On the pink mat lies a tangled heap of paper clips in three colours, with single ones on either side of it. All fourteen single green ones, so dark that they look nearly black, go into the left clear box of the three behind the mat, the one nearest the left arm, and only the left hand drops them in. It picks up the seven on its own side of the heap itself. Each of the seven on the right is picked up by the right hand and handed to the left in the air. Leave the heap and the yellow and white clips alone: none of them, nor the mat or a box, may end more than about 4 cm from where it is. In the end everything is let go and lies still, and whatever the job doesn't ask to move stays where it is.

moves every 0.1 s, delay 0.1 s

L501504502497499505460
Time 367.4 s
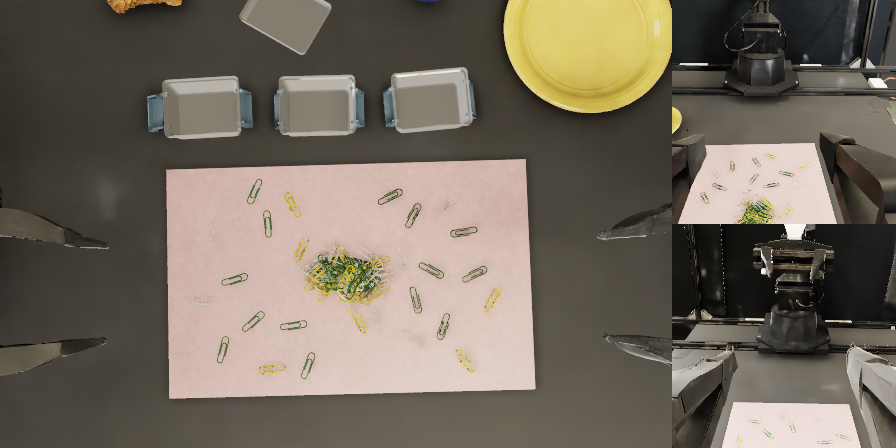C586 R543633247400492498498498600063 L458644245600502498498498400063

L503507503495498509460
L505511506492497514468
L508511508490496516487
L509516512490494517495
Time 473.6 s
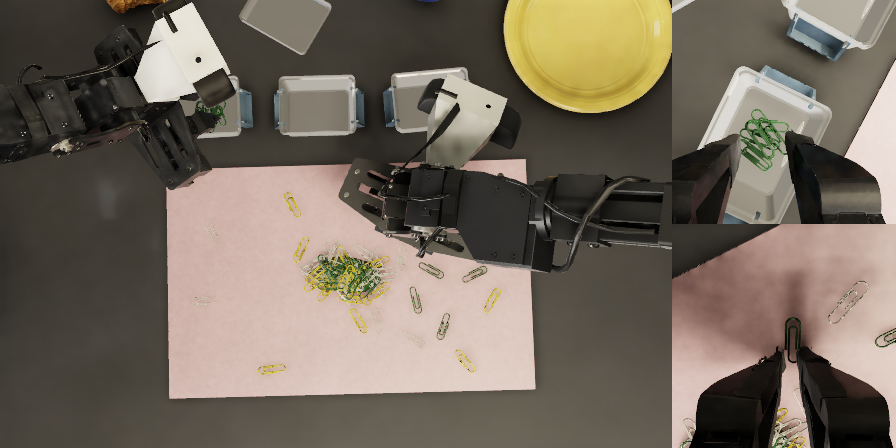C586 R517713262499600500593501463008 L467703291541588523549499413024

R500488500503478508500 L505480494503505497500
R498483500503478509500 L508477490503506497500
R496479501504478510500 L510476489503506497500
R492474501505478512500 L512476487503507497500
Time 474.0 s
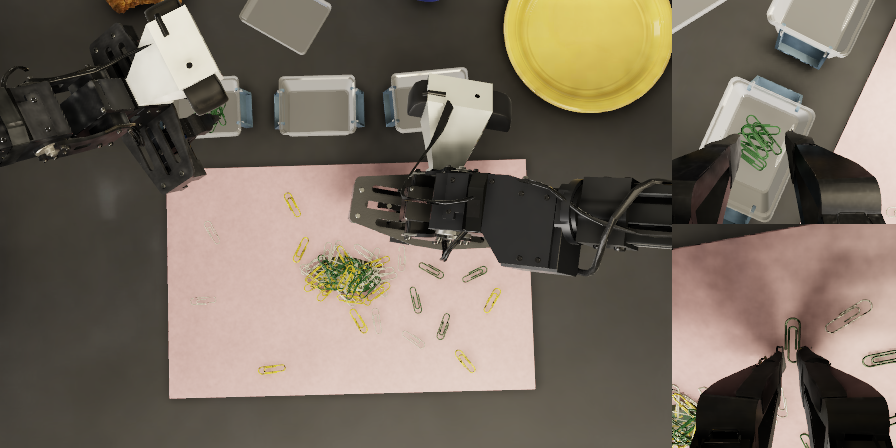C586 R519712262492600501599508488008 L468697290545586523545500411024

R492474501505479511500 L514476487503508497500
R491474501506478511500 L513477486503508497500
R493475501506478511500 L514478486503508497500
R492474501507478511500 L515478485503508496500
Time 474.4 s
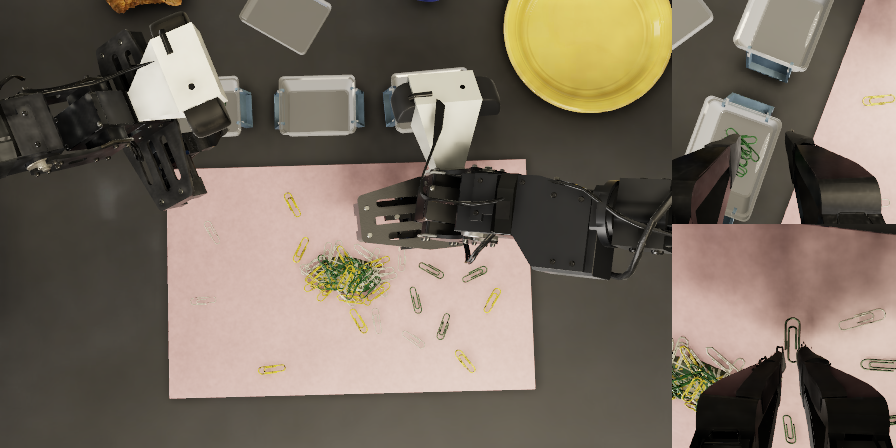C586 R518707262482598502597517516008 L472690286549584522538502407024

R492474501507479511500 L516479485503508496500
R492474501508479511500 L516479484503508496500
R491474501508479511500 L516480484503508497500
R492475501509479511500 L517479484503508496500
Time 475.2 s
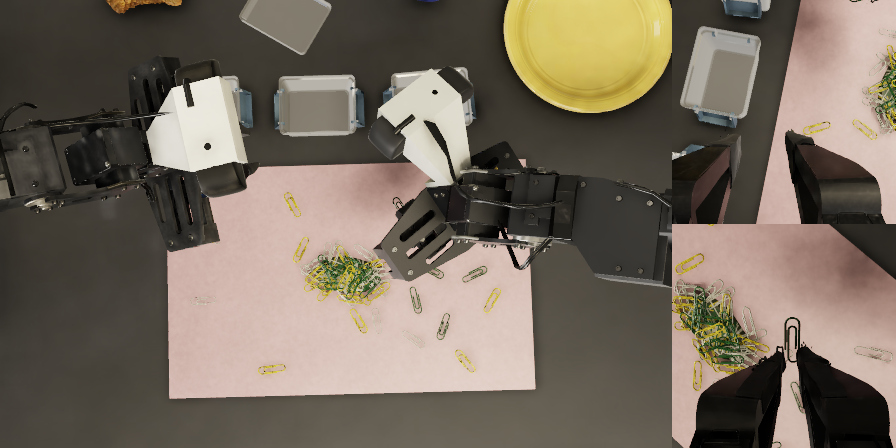C586 R515697263463593505572525565008 L481678276559579517522505402024

R492474500512480510500 L519482483503508496500
R492474500512480510500 L520481483503507496500
R492475500513480510500 L520484484502507496500
R492475500513481510500 L520486483502507497500
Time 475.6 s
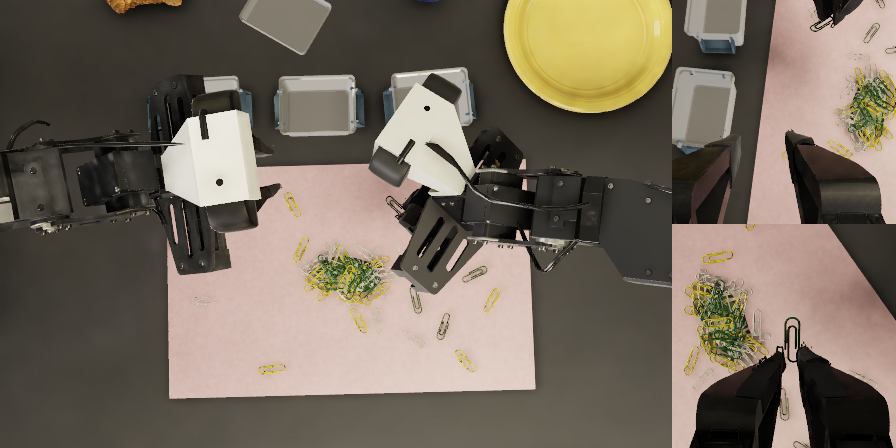C586 R514692264454588507552520583008 L487673270564576515514508401024

R491475499513481511500 L521490483502507497500
R491475499513481510500 L523490483502507497500
R491475499514482510500 L524495485503507497500
R492475500514483510500 L525497487502506496500
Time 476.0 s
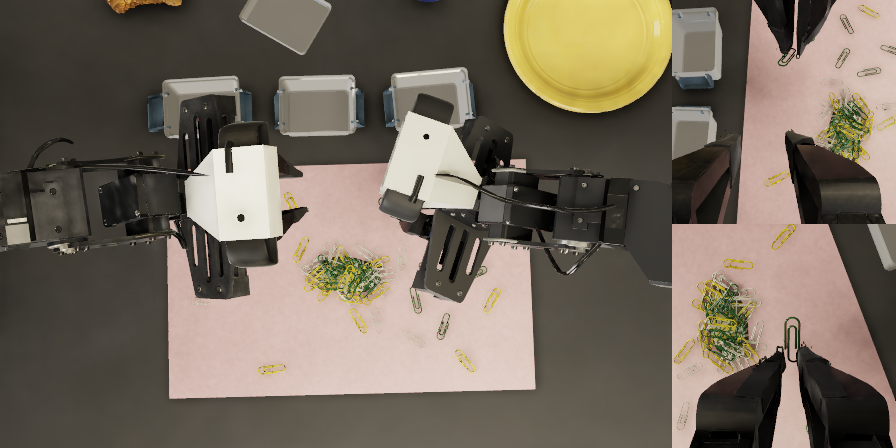C586 R512687264445583509529509595008 L493669265567573511507510401024

R493476500515483510500 L525505491502505496500
R492478499515483510500 L523509496502504496500
R494483499510489508500 L516508498502502498500
R494484499508492507500 L514508498501501498500
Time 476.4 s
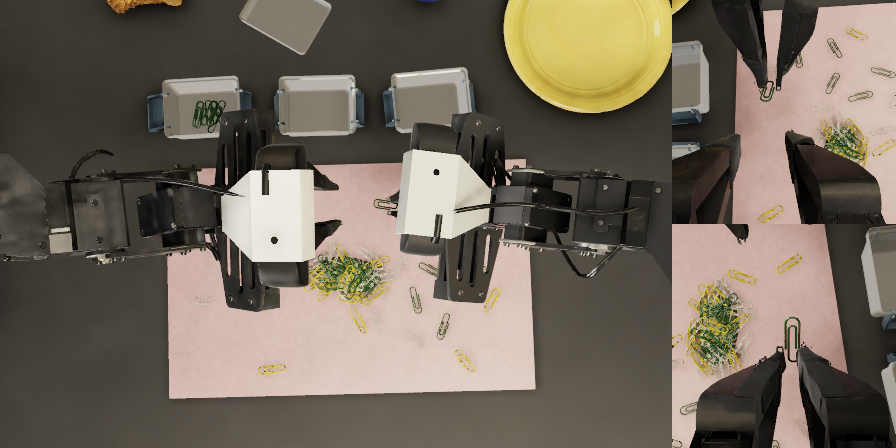C586 R511683264437577510509494599008 L500671263571570510502512401024

R495486498507493506500 L514506499
R495486498507493506500 L513507499501502498500
R496487498505494505500 L510504498
R496488499503497505500 L510504499
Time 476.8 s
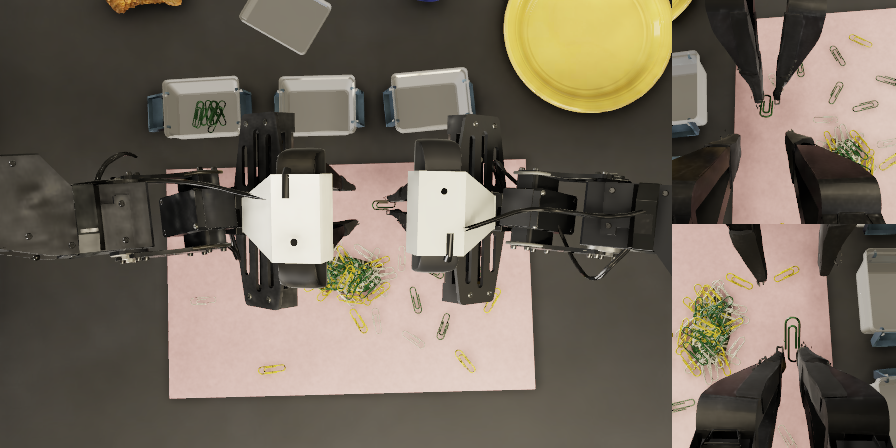C586 R511682265434574511501487599008 L503674263572569510501513401024

R496488499501499504500 L509503500
R496489499501499504500 L510504499
R496488499501499504500 L508502500
R496489499500500504500 L507501499
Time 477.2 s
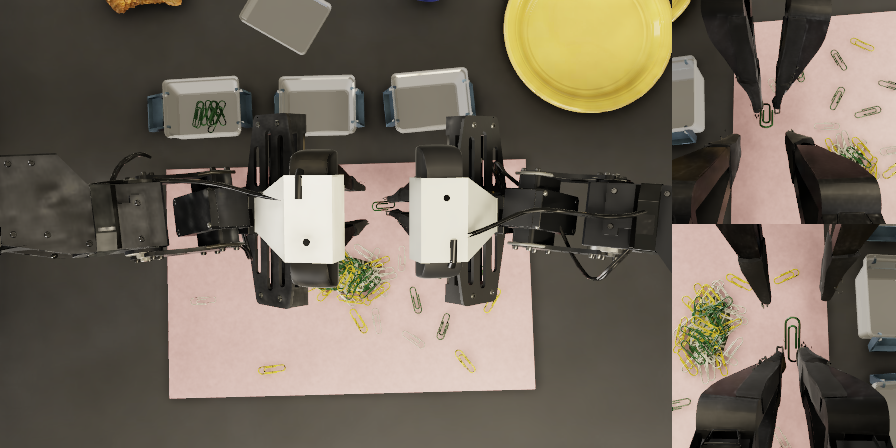C586 R510681264433573511499485599008 L505676264572569510501513401024

R497491499 L507501499
R498495499 L506501499
R499497499 L504500499
R499498499 L504498499
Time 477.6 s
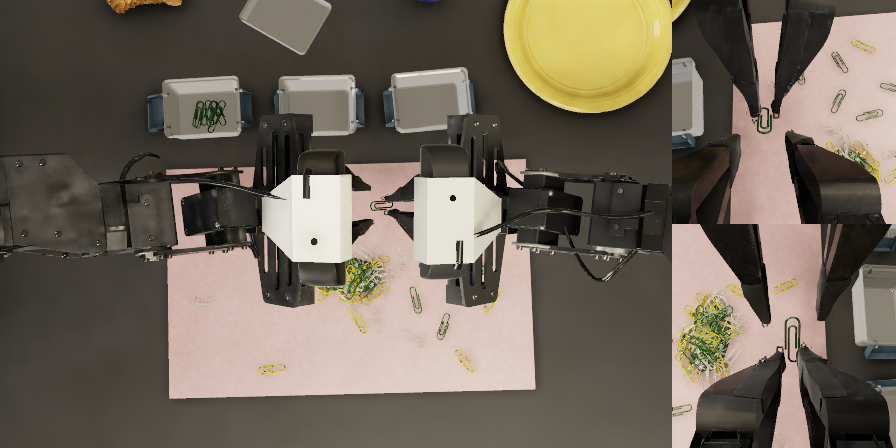C586 R510679264431571511500485599008 L507677264572569510501513401024

L503498499
L503498499
L503498499
L502500499
L502499499
L501499499
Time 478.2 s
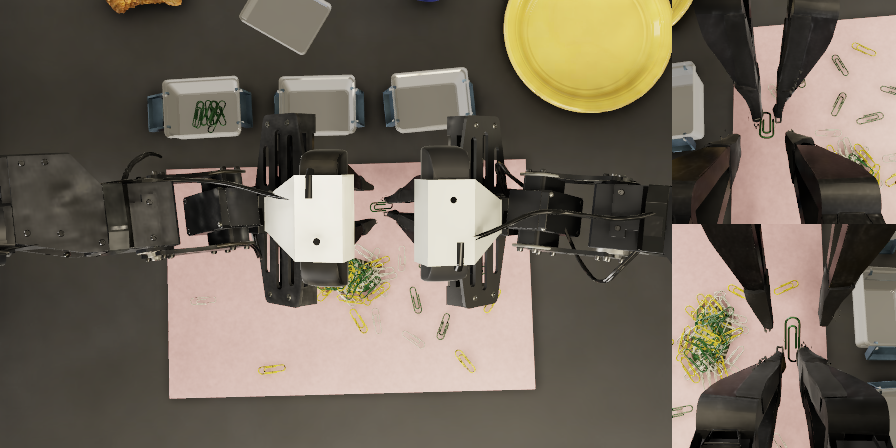C586 R510679264431571511499485599008 L507677264572568510501513401024

hold
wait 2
L500500499500500500482
L500500498500500500482
L500500498500500500490
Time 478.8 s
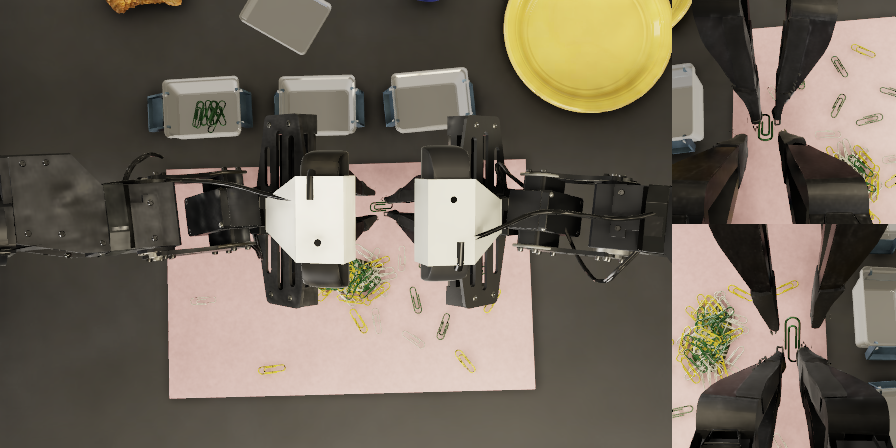C586 R510679264431571511500485599008 L507677263572568510500513401012

hold
hold
hold
hold
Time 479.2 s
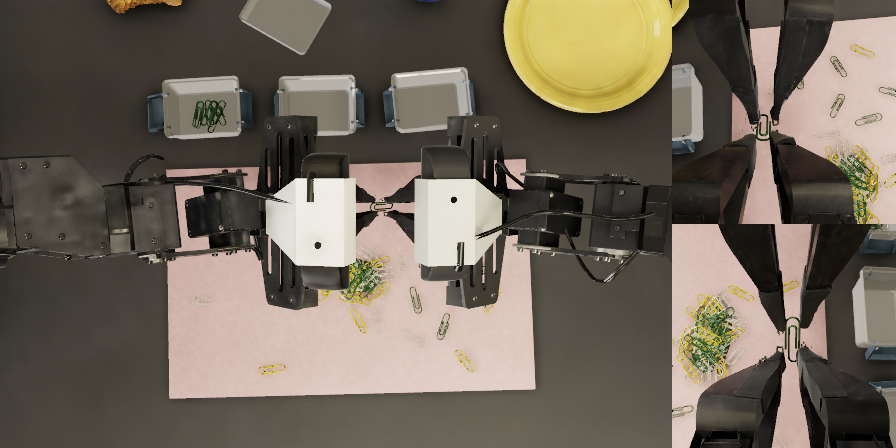C586 R510679264431571511500485599008 L507677263572568510500514401007

hold
R499500500500500500515
R500500500500500500516
R503499499500500500510 L496498499
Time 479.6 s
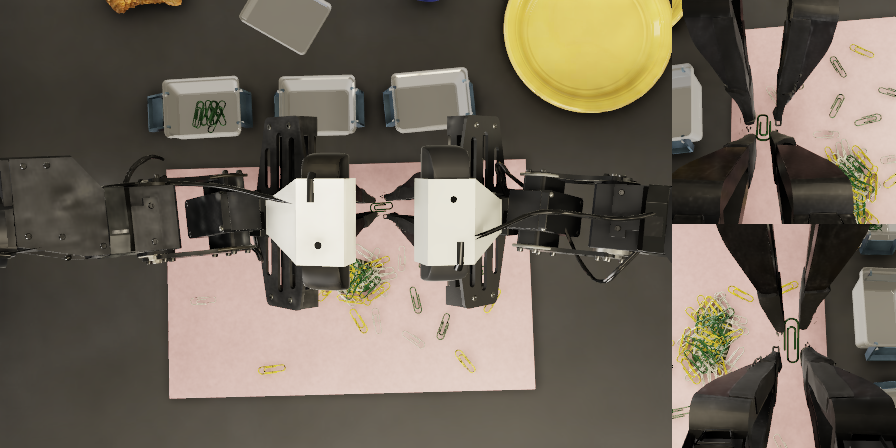C586 R510679264430571511500485599016 L507677263572568510501513401007

R506498498 L492495502
R512502495497501495500 L482495506499497501500
R517509491494503491500 L474496510498495503500
R519517488491505486500 L467500516497493504500
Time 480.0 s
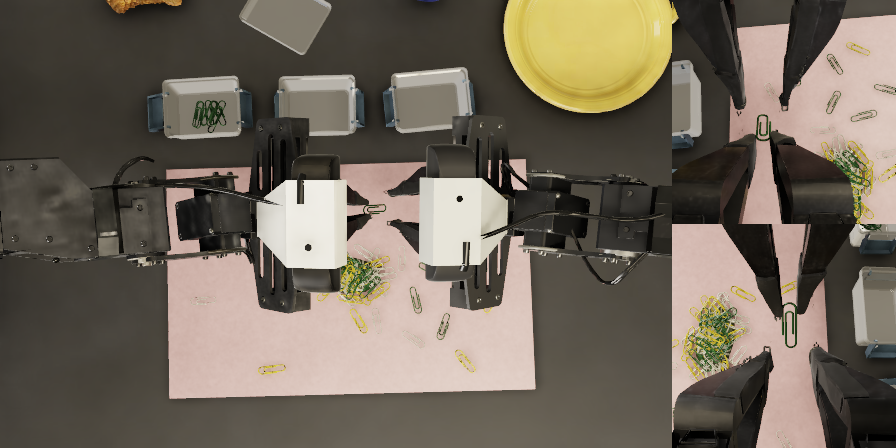C586 R511678263432572510501487599022 L505675263572569510501513401007

R519521486490507484500 L463504523497491505500
R516524486490508483500 L462509527497489506500
R514527485491507482500 L462512526497489506500
R513530487492508481500 L463515526496489506500
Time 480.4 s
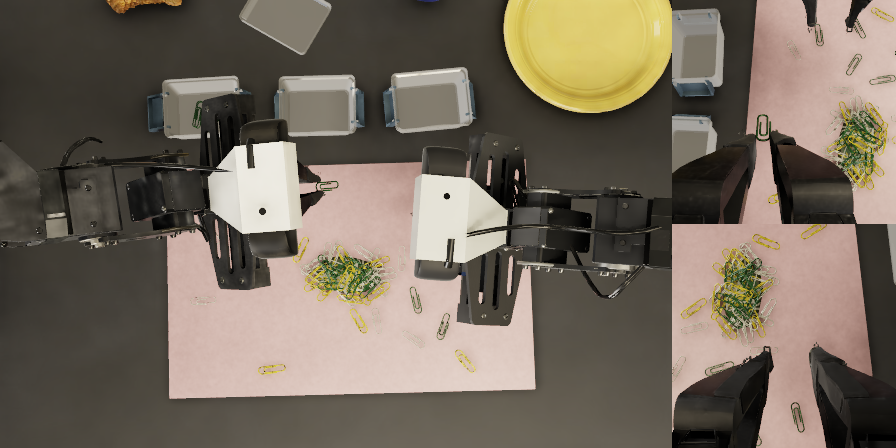C586 R517683259446584506508498600022 L494676269567573514510509401007

R513531487492509481500 L464517527496489506500
R513531487493509481500 L464519528496488506500
R512531488494509481500 L465521527496488506500
R512530488495509481500 L466523524495488506500
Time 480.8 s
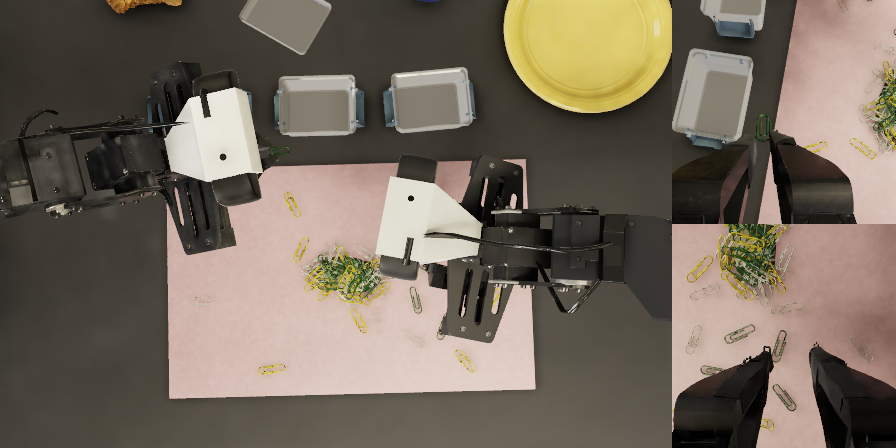C586 R521692254465593503521505598022 L483681277561577519522506403007

R512531489495510480500 L466525524495487506500
R511532491496511480500 L468527523495487506500
R510531492497511481500 L470528522495488506500
R508522494499506487500 L478521516497492505500
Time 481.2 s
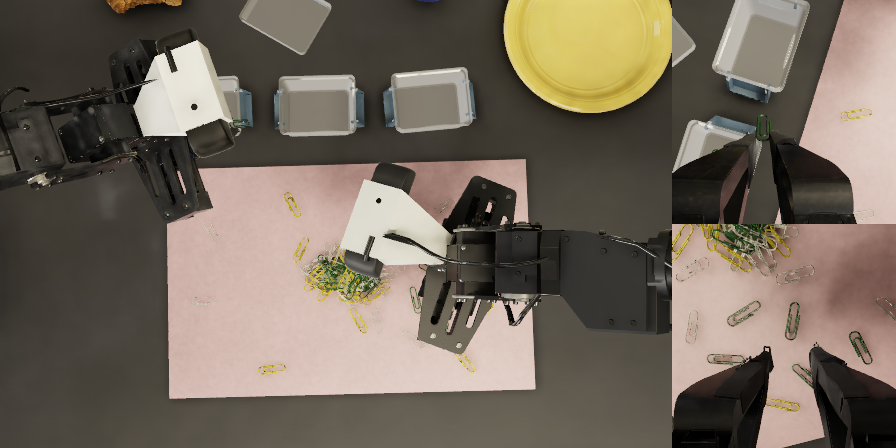C586 R524701250485599500535505594022 L474688284554581522535503406007

R506519497500505489500 L481523512497493505500
R505519498500505490500 L483524510497493504500
R505519499500505491500 L483525511497493504500
R504514500500503493500 L486520509497495504500
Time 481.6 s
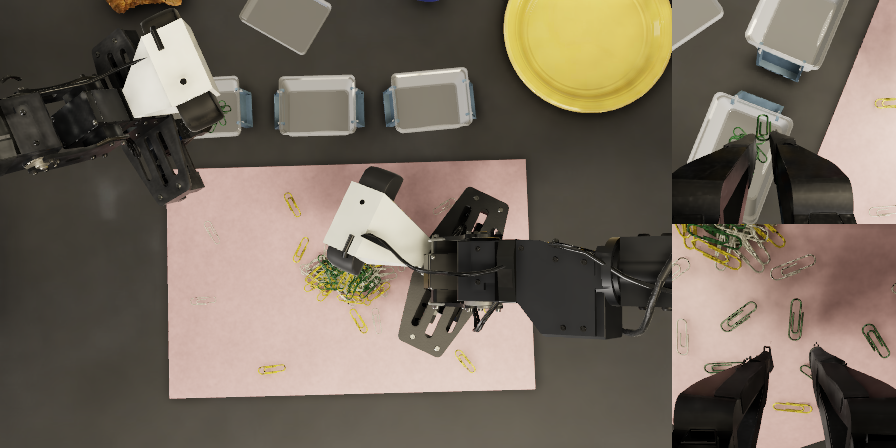C586 R525707249497600500543501590022 L469693288550583524542501409007

R504512500500501495500 L488519506497496504500
R504511500500500497500 L489518504497496504500
R504511500 L489518504497496505500
R504510500 L489517504497497504500
